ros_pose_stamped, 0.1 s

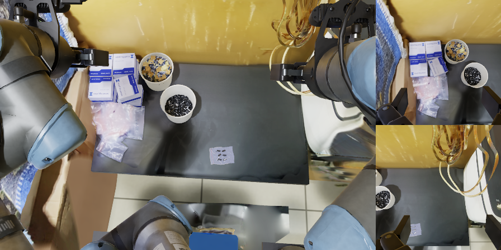R 374 -157 452, 46 -2 -89, 0 -100 2, 88. L 395 277 427, 45 -4 -89, 0 -100 5, 88. Camera 74 31 1014, 32 4 -95, 6 -100 -2
right_pose: {position: {x: 0.3736, y: -0.1573, z: 0.4522}, orientation: {x: 0.971, y: 0.005, z: 0.238, w: 0.011}}
right_gripper: {position: 0.0876}
left_pose: {position: {x: 0.3954, y: 0.2767, z: 0.4267}, orientation: {x: 0.972, y: 0.006, z: 0.233, w: 0.024}}
left_gripper: {position: 0.0876}

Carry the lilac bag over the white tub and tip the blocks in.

left_pose: {position: {x: 0.4206, y: 0.2425, z: 0.3521}, orientation: {x: 0.974, y: 0.018, z: 0.218, w: 0.052}}
